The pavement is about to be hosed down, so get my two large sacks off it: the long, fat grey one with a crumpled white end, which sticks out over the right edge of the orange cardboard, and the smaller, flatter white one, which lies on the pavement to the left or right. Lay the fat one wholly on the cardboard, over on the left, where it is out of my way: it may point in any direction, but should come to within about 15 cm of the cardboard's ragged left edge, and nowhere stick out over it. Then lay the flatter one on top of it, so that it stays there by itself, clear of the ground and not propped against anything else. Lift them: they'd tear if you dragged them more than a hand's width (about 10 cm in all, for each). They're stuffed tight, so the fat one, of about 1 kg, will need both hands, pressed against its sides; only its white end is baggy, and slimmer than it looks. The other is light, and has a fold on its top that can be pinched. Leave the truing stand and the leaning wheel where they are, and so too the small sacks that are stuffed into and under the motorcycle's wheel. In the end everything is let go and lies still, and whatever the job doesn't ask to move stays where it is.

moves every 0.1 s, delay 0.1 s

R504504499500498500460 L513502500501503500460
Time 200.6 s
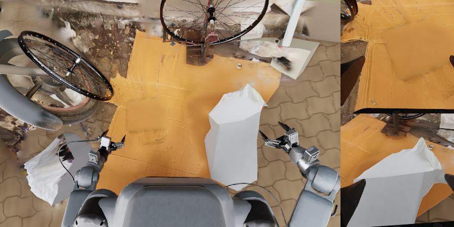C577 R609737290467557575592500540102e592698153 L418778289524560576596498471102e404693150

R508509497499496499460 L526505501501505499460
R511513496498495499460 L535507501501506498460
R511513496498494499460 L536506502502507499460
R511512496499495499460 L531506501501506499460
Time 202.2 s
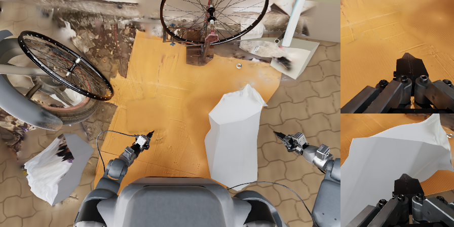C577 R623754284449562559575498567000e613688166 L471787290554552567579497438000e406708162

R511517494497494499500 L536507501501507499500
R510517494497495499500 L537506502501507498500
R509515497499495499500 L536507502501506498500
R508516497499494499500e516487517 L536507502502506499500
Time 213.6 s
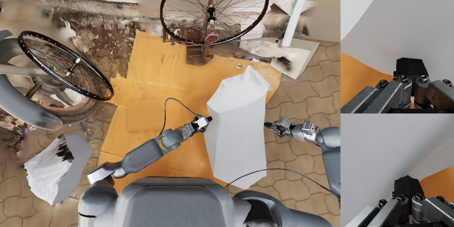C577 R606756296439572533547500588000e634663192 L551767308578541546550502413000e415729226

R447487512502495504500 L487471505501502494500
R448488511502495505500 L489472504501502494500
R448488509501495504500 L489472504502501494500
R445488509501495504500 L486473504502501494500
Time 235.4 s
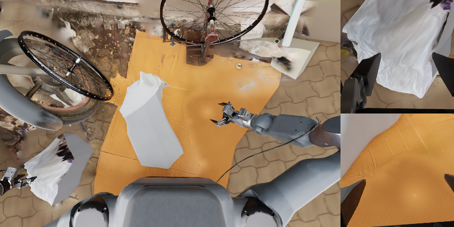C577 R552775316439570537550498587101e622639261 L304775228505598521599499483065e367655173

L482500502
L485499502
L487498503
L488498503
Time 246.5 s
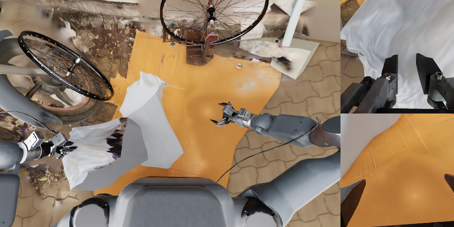C577 R552775316439570537550498587101e622639261 L384734266533593516565490424021e371648167

L524495520502508500490
L531494525502510499490
L519496516501506499490
L518496516501506500490
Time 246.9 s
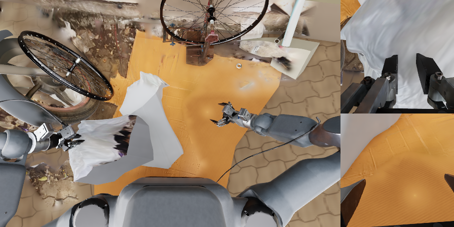C577 R552775316439570537550498587101e622639261 L393732274535593514556492418021e367649174

L523496521502508500490
L529494526503510500490
L519496515501506500490
L519497516501507500490
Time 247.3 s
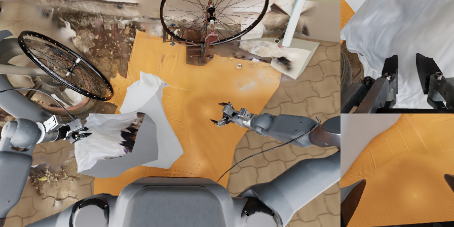C577 R552775316439570537550498587101e622639261 L401731282536592513548494412021e363649184

L523497521502508500490
L528496526502510500490
L518497515501506500490
L518498516501506500490
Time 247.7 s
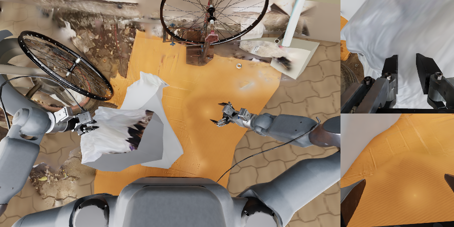C577 R552775316439570537550498587101e622639261 L410730289537592511538496407021e360649195

L522497521502508501490
L528496526502510500490
L517498517501506500490
L516498518502506500490
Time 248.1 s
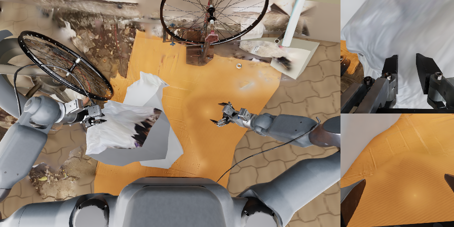C577 R552775316439570537550498587101e622639261 L419729297538592509528498404021e358649207

L521498522502508501490
L527497526502511501490
L516498518501507501490
L515498518501506501490
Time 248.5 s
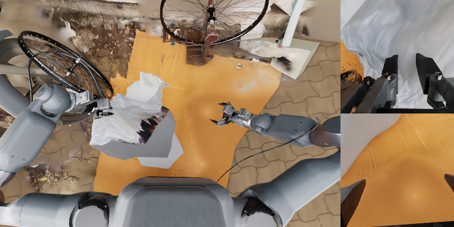C577 R552775316439570537550498587101e622639261 L427728305538592507516500401021e358649221

L520499523502508501490
L527498527502511501490
L515499518501506501490
L515499519501506501490
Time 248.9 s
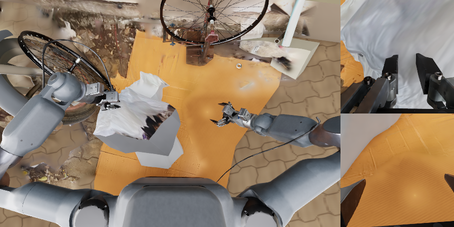C577 R552775316439570537550498587101e622639261 L435728313537593504505502400021e361648234

L519499524502509501490
L526499528502512501490e516489543
L514499519501506501490e511488527
L512500520501506502490
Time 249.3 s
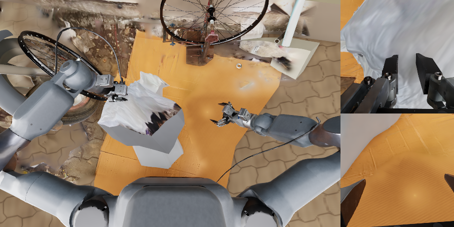C577 R552775316439570537550498587101e622639261 L443727322537593502492505400021e365647247

L517501524501509502490
L524501530502512502490
L513501520501507501490
L511502520501507501490
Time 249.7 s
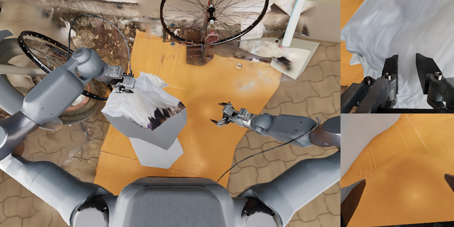C577 R552775316439570537550498587101e622639261 L451727331534594499480507402021e372644260

L514503526501510502490e525489532
L520503531501512503490e532486539
L513504534501512504490
L509505536501513504490
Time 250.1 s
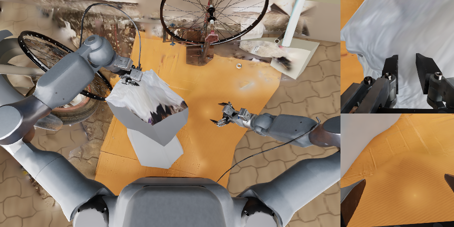C577 R552775316439570537550498587101e622639261 L457728341531595495464507407021e382641272

L507505531501511503490
L501510530501510504490e533493526
L497515533501511504490e538494527
L495513529501509504490
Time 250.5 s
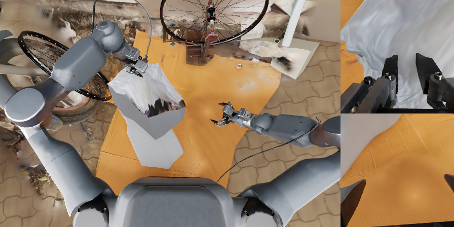C577 R552775316439570537550498587101e622639261 L461732353526596491447507415021e395640283

L494518517500504502490
L495524507
L498526502e510504506
L500517501e509498505
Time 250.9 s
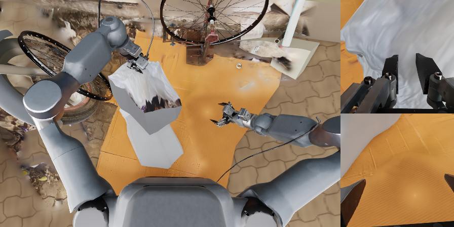C577 R552775316439570537550498587101e622639261 L460740359524597490442506419021e403641289

L498512501
L499510502
L501511501
L501512500
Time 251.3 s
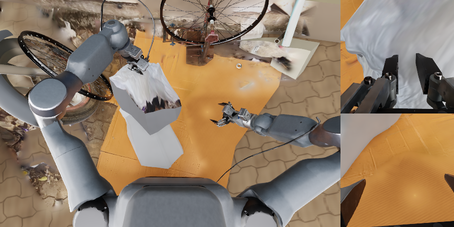C577 R552775316439570537550498587101e622639261 L459743360523597490442506419021e405641290

L501512498
L501512497e506498503
L501513497e507498503
L501513496
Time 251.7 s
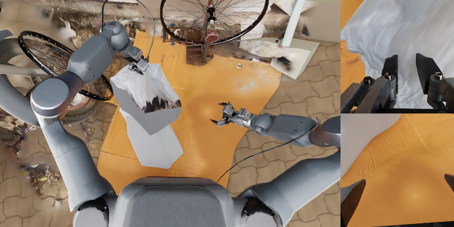C577 R552775316439570537550498587101e622639261 L459746361524597491442507419021e405642290

L501511495
L501510494
L501509494
L501509494
L501509494
L501509493
L501508493
L502508493
L502508493
L501508493
L501508493
L502508493
L502508493
L502508493
L502505495
L502502498
L501503498499501501530
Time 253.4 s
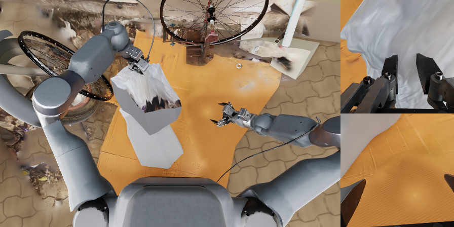C577 R552775316439570537550498587101e622639261 L459747361523597491442507419022e407641291

L501503498499501501530
L501503497499501501526
L501502498499500500509
L500502499
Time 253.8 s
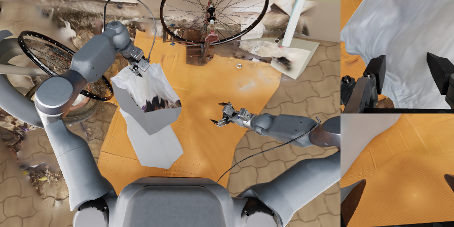C577 R552775316439570537550498587101e622639261 L459747361523597491441506419049e408642291

L500502499
hold
hold
L499495500
L497489501
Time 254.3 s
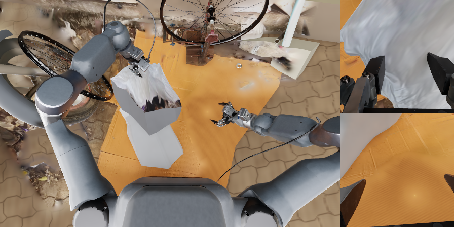C577 R552775316439570537550498587101e622639261 L459747361522597490442505419050e408641291

L495479503
L494472505
L493464506501500500521e499476496
L492460506501500500521e500472495
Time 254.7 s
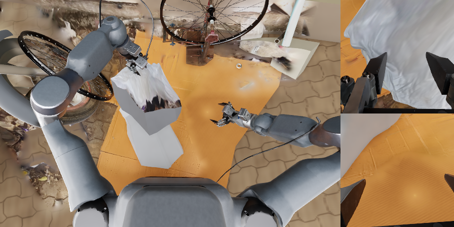C577 R552775316439570537550498587101e622639261 L457739361523597489442505419053e407638290

L488458507501500501536
L490460506501500500525
L492468493501500500526
L494475480501500500515e483472482
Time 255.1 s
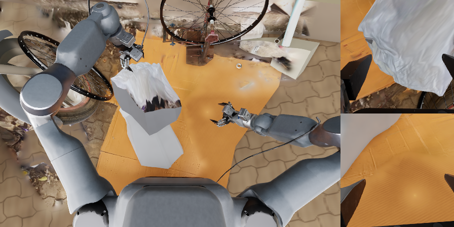C577 R552775316439570537550498587101e622639261 L454724362522597490441505419090e406629288

L498488482500501500508e490479487
L499496493
hold
hold
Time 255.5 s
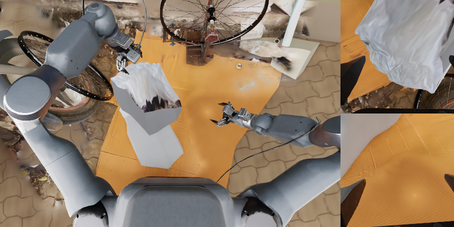C577 R552775316439570537550498587101e622639261 L453720357522597490441505419101e403623285

hold
hold
hold
hold
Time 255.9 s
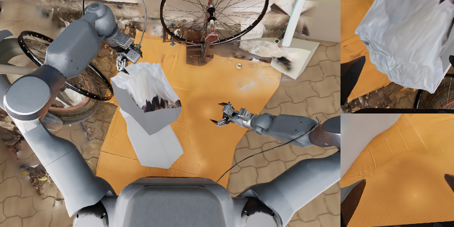C577 R552775316439570537550498587101e622639261 L453720357522597490441505419101e403623285

hold
hold
hold
hold
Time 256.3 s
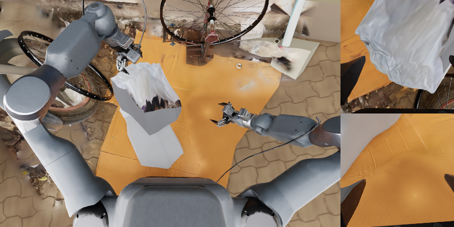C577 R552775316439570537550498587101e622639261 L453720357522597490441505419101e403623285

hold
hold
hold
